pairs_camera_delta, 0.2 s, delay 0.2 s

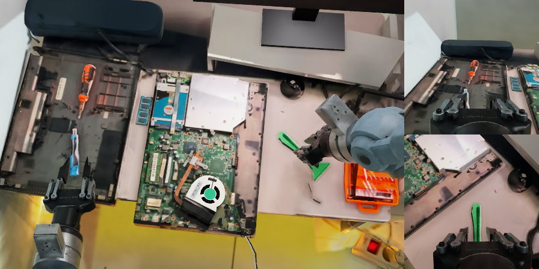R 208 26 1078, -24 7 97, 72 -66 22, 33. L -248 54 1024, -3 -71 70, 100 -3 1, 35. Camera 1063, 0 -33 -94

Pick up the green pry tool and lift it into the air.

R: position x=-5 y=-1 z=+9 rotation rx=+0.0 ry=-0.1 rz=-0.1 grip=+1 | L: position x=+0 y=+0 z=+0 rotation rx=+0.0 ry=+0.1 rz=+0.1 grip=+1
